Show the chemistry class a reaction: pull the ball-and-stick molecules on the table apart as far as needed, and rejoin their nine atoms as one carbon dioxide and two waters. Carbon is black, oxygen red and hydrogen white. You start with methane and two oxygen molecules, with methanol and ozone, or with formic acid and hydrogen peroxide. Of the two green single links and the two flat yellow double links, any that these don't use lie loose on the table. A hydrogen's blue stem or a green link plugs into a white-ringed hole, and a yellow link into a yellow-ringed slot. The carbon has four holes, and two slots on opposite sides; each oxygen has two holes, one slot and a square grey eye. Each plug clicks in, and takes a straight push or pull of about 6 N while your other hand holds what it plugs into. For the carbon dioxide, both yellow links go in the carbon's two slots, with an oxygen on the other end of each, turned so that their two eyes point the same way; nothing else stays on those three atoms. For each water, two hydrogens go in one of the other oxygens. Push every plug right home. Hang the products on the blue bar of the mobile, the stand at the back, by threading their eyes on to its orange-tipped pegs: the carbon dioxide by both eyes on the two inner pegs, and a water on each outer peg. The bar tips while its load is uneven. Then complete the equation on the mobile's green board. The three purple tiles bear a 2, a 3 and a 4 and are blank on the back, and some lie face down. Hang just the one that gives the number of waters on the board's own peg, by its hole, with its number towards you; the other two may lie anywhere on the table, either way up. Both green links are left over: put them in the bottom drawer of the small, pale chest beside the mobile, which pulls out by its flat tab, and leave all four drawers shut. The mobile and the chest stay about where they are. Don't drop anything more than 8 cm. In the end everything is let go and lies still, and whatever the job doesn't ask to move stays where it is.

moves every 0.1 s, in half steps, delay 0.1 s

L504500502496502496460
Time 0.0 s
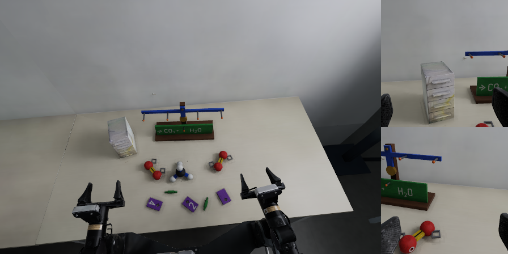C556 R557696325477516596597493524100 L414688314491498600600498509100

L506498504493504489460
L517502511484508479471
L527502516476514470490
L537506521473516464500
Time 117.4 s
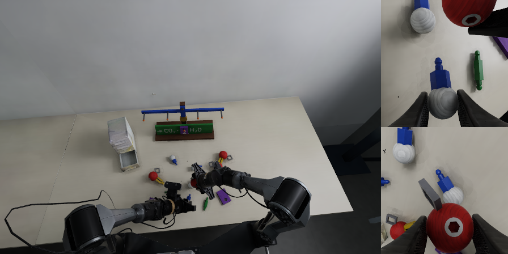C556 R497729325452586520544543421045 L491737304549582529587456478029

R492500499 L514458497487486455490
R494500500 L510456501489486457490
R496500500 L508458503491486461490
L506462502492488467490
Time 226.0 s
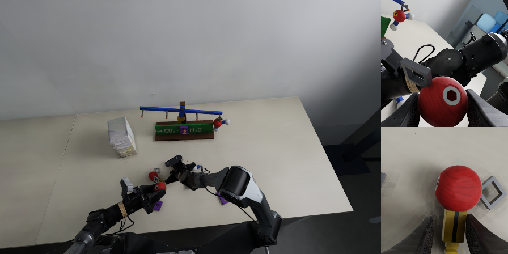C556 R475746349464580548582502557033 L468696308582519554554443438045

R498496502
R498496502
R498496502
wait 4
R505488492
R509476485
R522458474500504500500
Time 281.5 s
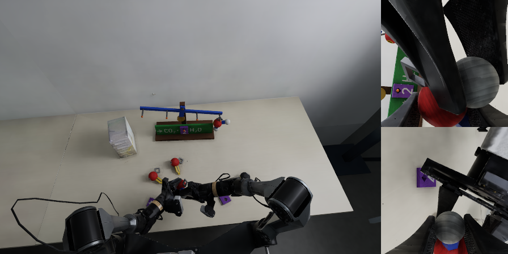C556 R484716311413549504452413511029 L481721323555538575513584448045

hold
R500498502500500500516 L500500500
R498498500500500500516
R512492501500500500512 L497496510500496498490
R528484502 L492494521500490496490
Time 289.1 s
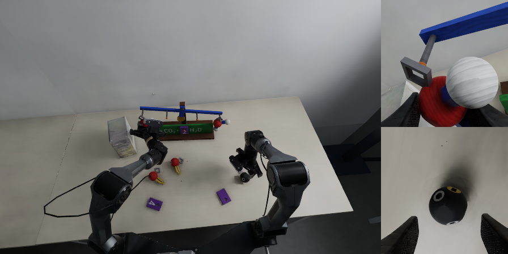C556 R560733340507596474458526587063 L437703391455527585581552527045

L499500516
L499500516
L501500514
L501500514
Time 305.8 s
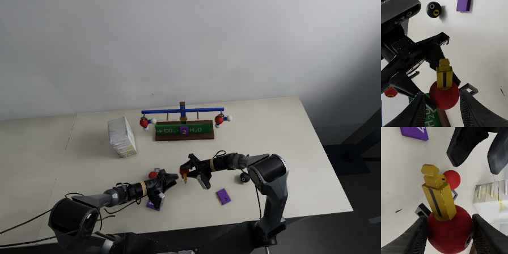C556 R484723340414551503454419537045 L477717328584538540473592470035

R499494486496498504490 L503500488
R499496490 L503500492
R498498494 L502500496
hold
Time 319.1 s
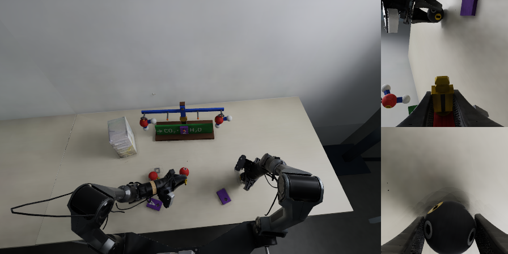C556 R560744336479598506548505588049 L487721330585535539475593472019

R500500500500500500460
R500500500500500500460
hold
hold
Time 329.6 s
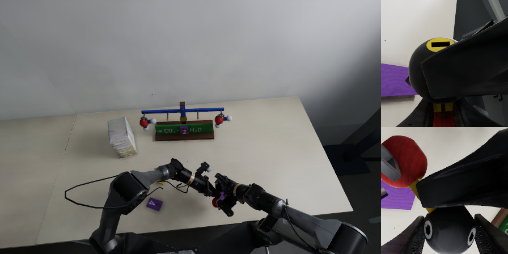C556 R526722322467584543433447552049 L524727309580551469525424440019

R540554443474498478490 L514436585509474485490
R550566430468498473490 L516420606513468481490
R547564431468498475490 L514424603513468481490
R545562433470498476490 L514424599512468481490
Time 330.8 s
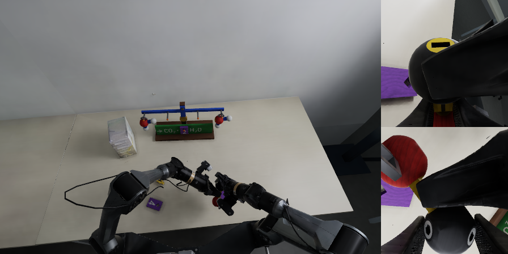C556 R526721323467584544433447552049 L524726309581550469524424439019

R503510492 L501498508498496498490
R503508492498500500490 L500502504
R500508494 L500504500498498500490
R500508494500500502490 L498508494
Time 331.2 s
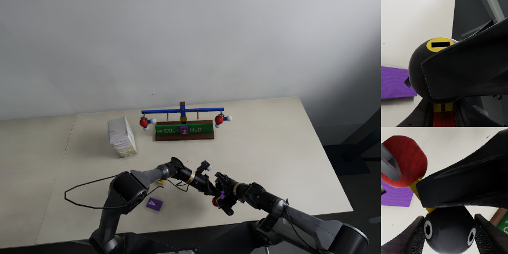C556 R526721323468584544433447552049 L524726309581550469524424439019

R500508496 L499510492496500502490
R500508496 L498510494
R500508496 L500508494
R500508496 L500506494
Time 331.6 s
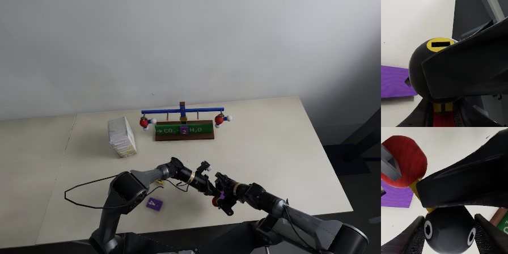C556 R526721322467584544433446552049 L524726309581550469524424439019

R500508496 L500506494
R500506496 L500506494
R500506496 L500506494
R500504496 L500506494
L500504496
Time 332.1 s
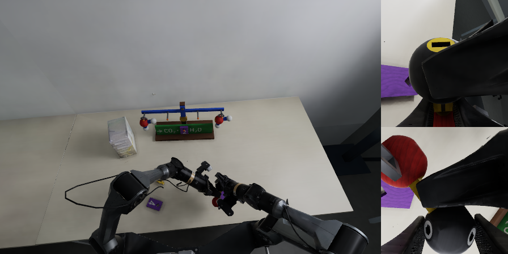C556 R526721322467584544433446552049 L524726309580550468524424440019

hold
hold
hold
hold
R500500500500500500515
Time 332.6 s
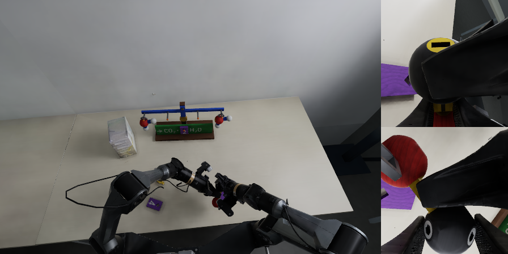C556 R526722322467584543433447552049 L524727309580550468524424440019

R500500502500500500515 L500498502
R504490496500500500513
R511480493
R519462483 L496500504504502500490
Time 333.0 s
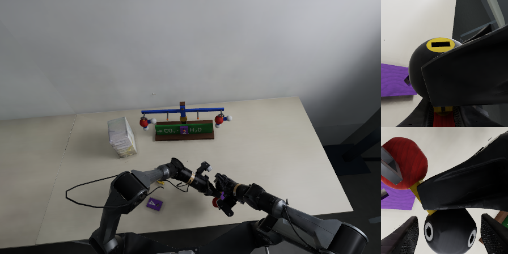C556 R526722322467584543433447552063 L524726309580550468525423441019

R526444476500502500500 L494502506
R527448490506510506500 L470508524512498499490
R524458504509516511500 L449516542520496498490
R517474509507516509500 L451514536518496497490
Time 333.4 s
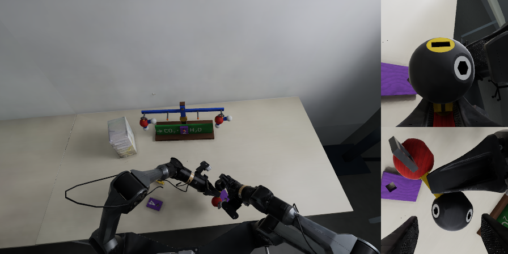C556 R530715319466583545435445553063 L522727310581550469525424440019

R512482521509518511500 L447510540524496496490
R512486529513520515500 L440506544530496496490
R508486529513520517500 L441506542530498496490
R501480536514522521500 L443502540539500495490
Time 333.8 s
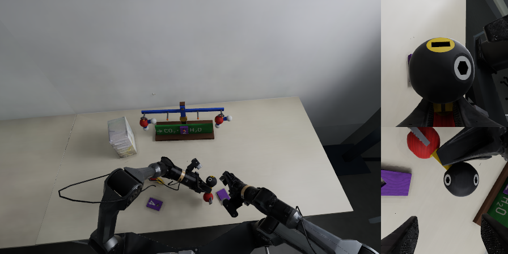C556 R531713321466578552444439556063 L513730316582552477525430432019

R497476542514524525500 L447496532544504495490
R493474544512522527500 L456490525549508494490
R491476543510522529500 L465486517549512494490
R487486537504518526500 L471482510549514494490
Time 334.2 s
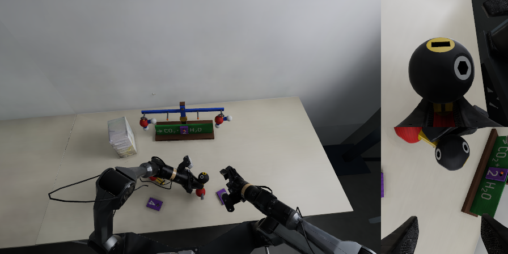C556 R530708328461568563463426557063 L504730321584553487519448417019

R486496529498518524500 L474480504549514494490
R485510517492514523500 L470482500550514496490
R483520509488514525500 L466484497550514498490
R480532494482510529500 L458488495550514498490
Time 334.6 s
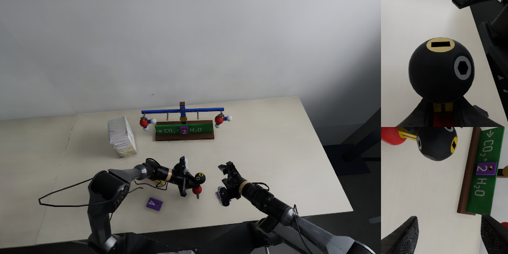C556 R527710331457565563478425562063 L500728321585552493510471405019

R475536482478508530500 L452490494548512500490
R470532472473506534500 L452494496548510500490
R462524467469506538500 L454494500548510502490
R452506468469502540500 L463492507548510502490
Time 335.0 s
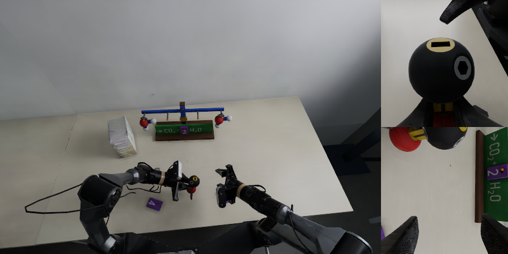C556 R523716327449565556494432573063 L493727321585552500503495400019

R446490472471498538500 L473488512546512500490
R437474479473494538500 L485484517546512500490
R437464487475494536500 L492482519544512499490
R450462496484498527500 L497484516534508501490
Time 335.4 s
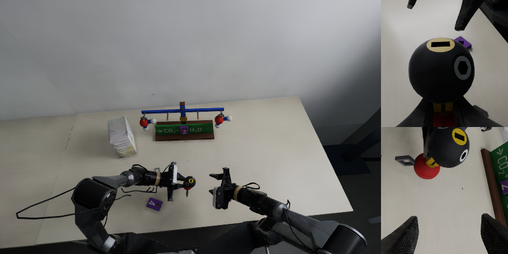C556 R513716322435562544504445583063 L491725323586550506496520402019

R460462503488498521500 L499486516528506500490
R467464506493498517500 L501486514524506500490
R468464504493498517500 L503486514522506500490
R470468504495498516500 L503484514520506500490
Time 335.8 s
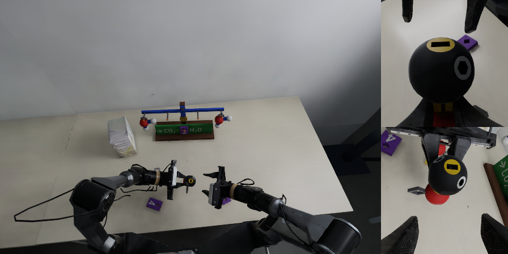C556 R508713322430559540509451587063 L491724325587549509492531405019

R475472506495500512500 L503484514518504499490
R481478507497498508500 L503488512514502499490
R485478507497500508500 L503488510512502499490
R484478505499498508500 L503488510512504501490
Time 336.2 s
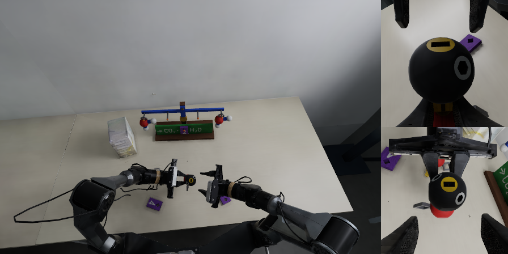C556 R504710321426556537511456589063 L491723327587547511491538408019

R483478507499498508500 L503486510514504501490
R483476507499498508500 L503488510514504501490
R485480507499500508500 L501490508512504501490
R491484507 L502492506508502501490
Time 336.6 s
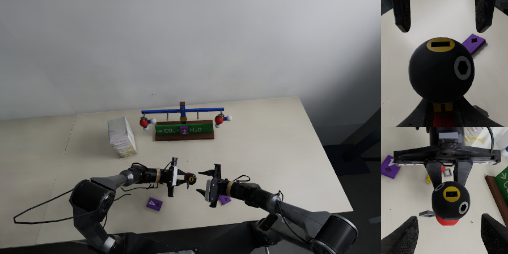C556 R502708322424554536512457590063 L492722328588547512490542410019

R495488508 L502494504
R495486508 L500494504
R495488508 L500494504
R497488508 L500494504
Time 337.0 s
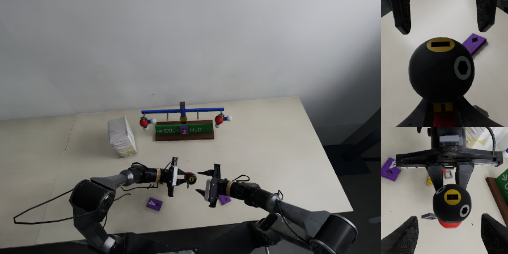C556 R502708321423554535512458590063 L492721329588546512489544411019

R498490506 L500496502
R498492504
R500496502
hold
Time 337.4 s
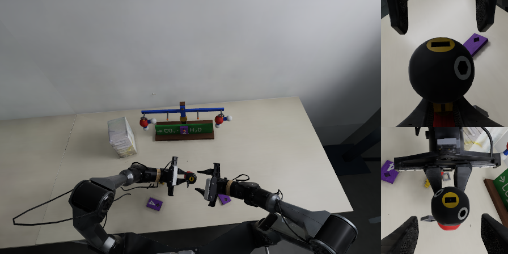C556 R501707322423553536512458590063 L492721329588546512489544411019

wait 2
R487506507500498500496
R475512514
R469514518498498502500
R471512514
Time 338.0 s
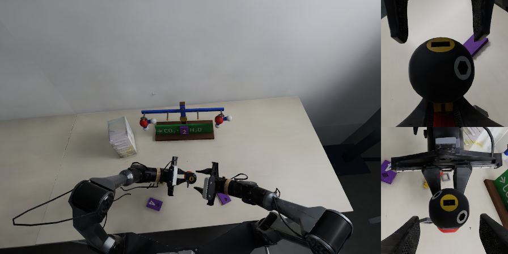C556 R499708324423553535512458590060 L492721329588546512489545411019

R477510510
R481508507
R483508507
R484508505
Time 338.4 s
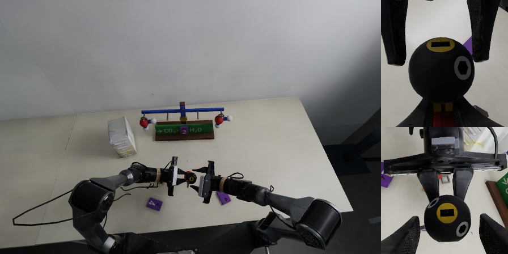C556 R496710326423553535512459590060 L492721329588546512489545411019

R484508505
R484506505
R488504503
R492502501
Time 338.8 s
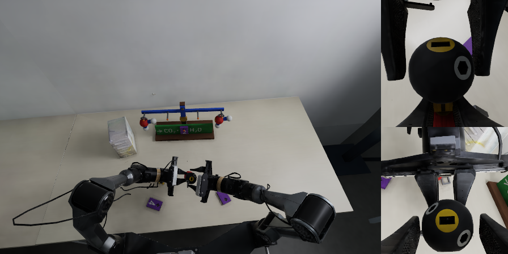C556 R494711327423553535512459590060 L492721329588546512489545411019

R496502500
R496500498
R496500498
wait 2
R498500500498498500460
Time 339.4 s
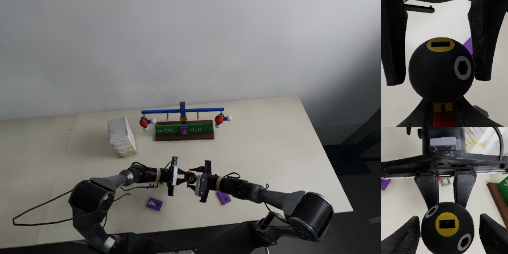C556 R493711327423553535512459590060 L492721329588546512489545411019

R500500500498498500460
R500500498500498500460
R500500500500500500460
R500500500500500500460
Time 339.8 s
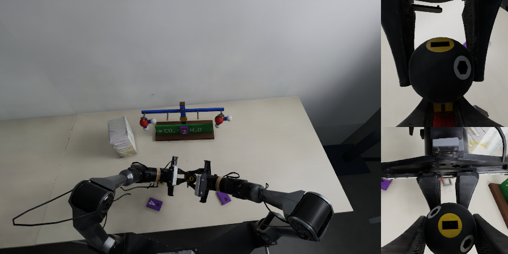C556 R493711326422553534511459591046 L492721329588547513489545411019

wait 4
L500500500500500500516
L500500500500500500516
L492494499500500500512
L482490501
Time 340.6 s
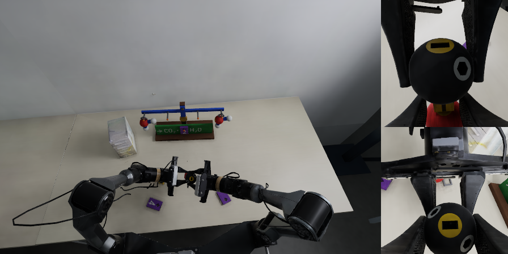C556 R493712326422553534511459591046 L492721329588546513489545411033

L462478497
L446470494
R500500502502500498490 L441462489
L445456488
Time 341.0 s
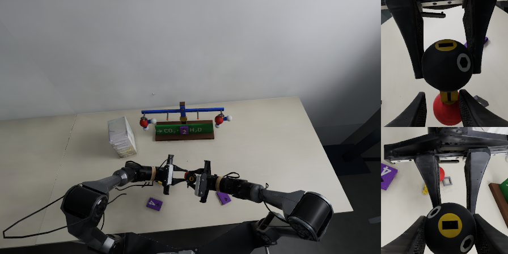C556 R493712326422553534511459591046 L487716330588546513489547413033

R499500508511498489490 L459460489494500502500
R499502514519498481490 L473468490494500502500
R499504516526496474490 L484482495
R501504514529494468490 L492492499
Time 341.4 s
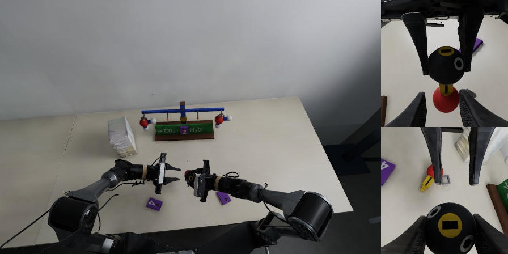C556 R492711328425555536506452588046 L481709328588546512488547412033

R501506508529492464490 L494498502
R502506502527490462490 L496500504
R502506494525486462490 L496500504
R503504486521482463490 L496500504
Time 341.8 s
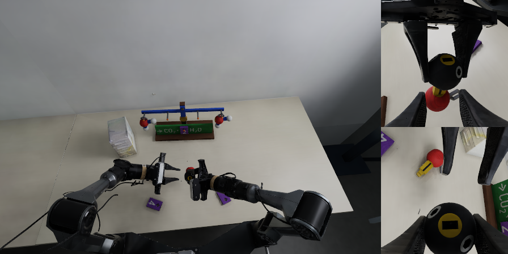C556 R492712329434563540490439579046 L480708327588546512488546412033

R502504476517478463490 L498500504
R500504470515476463490
R501506462513472465490
R501504456511468465490
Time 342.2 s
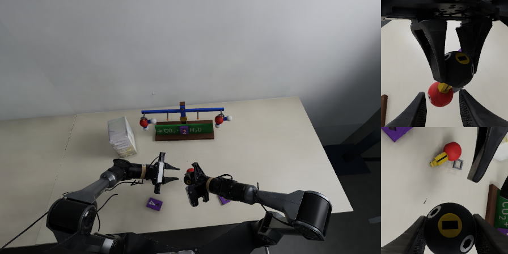C556 R492713325443572539468437570046 L480708328588546512488546412033

R500504446506466468490
R501504440502464470490
R504512444502466470490
R508520452506468468490
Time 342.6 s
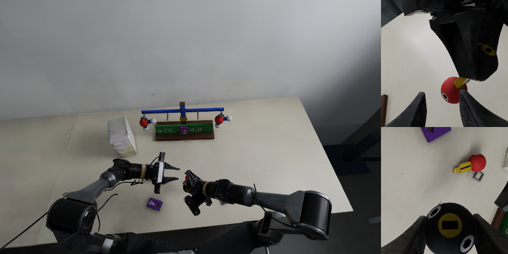C556 R491714317449580531444442559046 L480708328588546512488546412033

R511534467513472467490
R513546481519474465490
R515550493523476466490
R514548499527476466490
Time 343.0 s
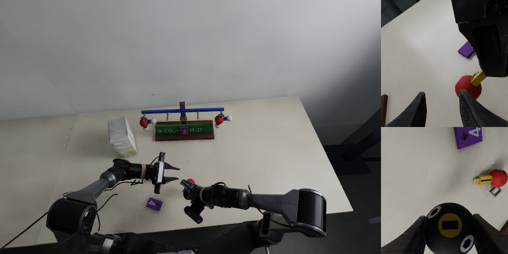C556 R491719312458586529426449544046 L480708328588546512488546412033

R512544501529476468490
R510540503530476470490
R506536504532476472490
R502534504532474474490
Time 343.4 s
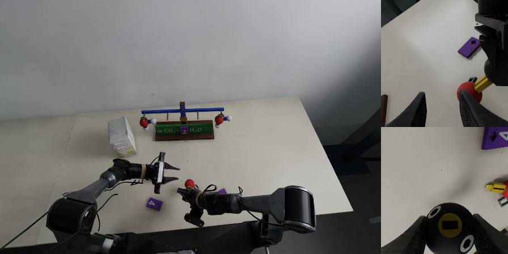C556 R490725312466587537413456524046 L480708328588546512488546412033

R498530504534474477490
R494526504536472481490
R488522501535472485490
R486520499535470487490
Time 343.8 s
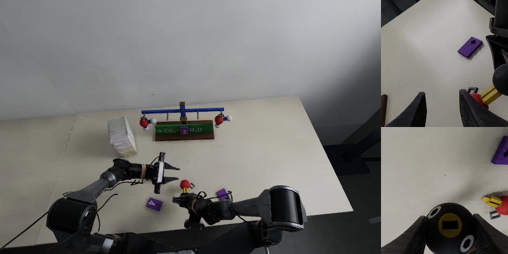C556 R487729311466583545407462500046 L480708328588546512488545412033

R486524497531474488490
R488526497527478490490
R498518502519488493490
R505518508512496495490
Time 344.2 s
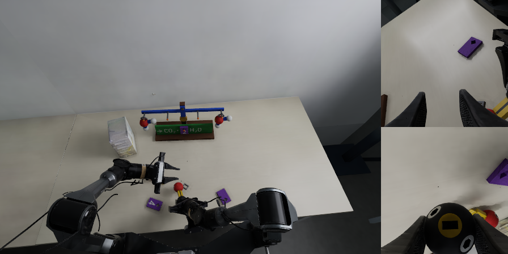C556 R482733308462578550408467480046 L480708328588546512488545412033

R511520511510500497490
R513522513508502497490
R515520513508502497490
R513514513508502497490
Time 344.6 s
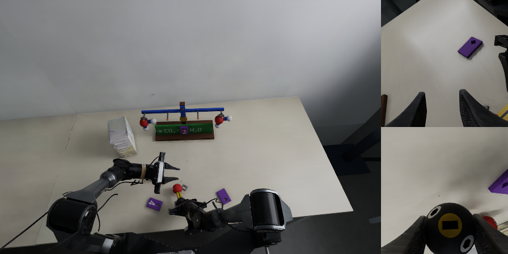C556 R481736308461577550408468478046 L480708328588546512488545412033

R513514513508502499490
R513514513508502499490
R513512513508504499490
R513506513508504497490
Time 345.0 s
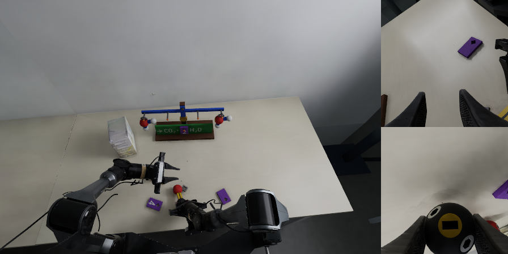C556 R481739308461577550408468477046 L480708328588546512488545412033

R513502513508504497490
R513502513508502497516
R513500513506502498516
R513500513506504498513
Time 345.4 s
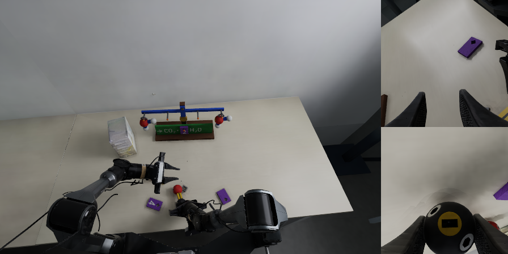C556 R481739308461577551408468477059 L480708328588546512488545412033

R513502511506504496500
R511502509506502496500
R510502507
R508502503
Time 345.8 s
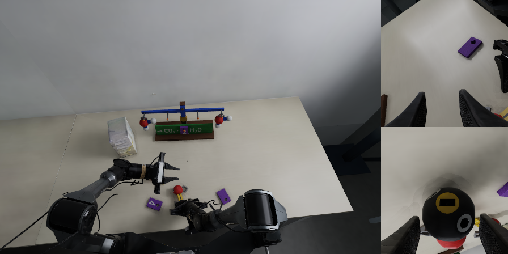C556 R482739309462576553407470477060 L480708328588546512488545412033

hold
hold
hold
hold
R502492494 L504502500506500502531
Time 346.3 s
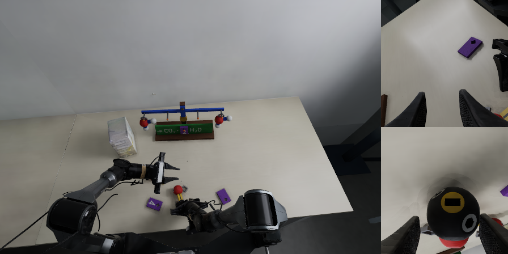C556 R483739309463576553407470477060 L480708328588546512488545412033

R507484490 L510502503512500505531
R517466481 L517506507525498512517
R528452474 L525506510537496517500
R546450475 L527504510542494521500
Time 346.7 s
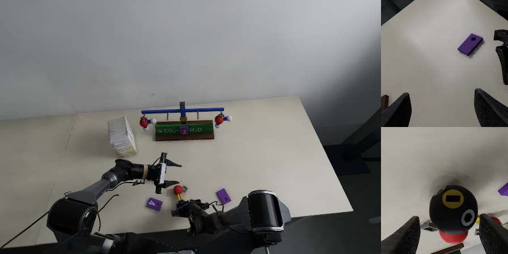C556 R484736307463576553407471477060 L482709328586549515486550415063

R564456479 L523504508544494523500
R577468490 L518504505542494523500
R582480498 L514504503540494523500
R564488503 L506502502529494516500
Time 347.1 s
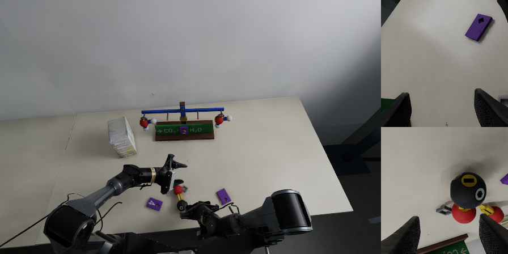C556 R495730304463576554407471477060 L486710330579554527479567429063

R562494503 L502500500529494518500
R568496503 L500498498531496520500
R560498503 L500498498527496518500
R562504505 L500504498529496520500
